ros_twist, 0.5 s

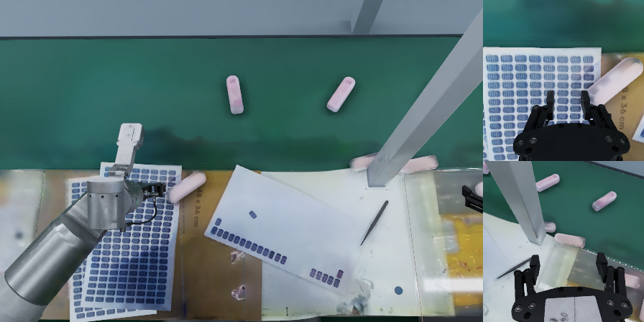R 363 -429 236, 74 31 -60, 40 -92 2, 70. L 417 203 62, 41 -8 -91, -5 -100 6, 34. Camera 111 6 1052, 34 0 -94, 0 -100 0

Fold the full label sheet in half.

right_twist: {linear: {x: 0.000, y: 0.000, z: 0.000}, angular: {x: 0.00, y: 0.00, z: 0.00}}
right_gripper: {position: 0.070}
left_twist: {linear: {x: -0.017, y: -0.006, z: -0.028}, angular: {x: 0.07, y: 0.13, z: 0.00}}
left_gripper: {position: 0.033}
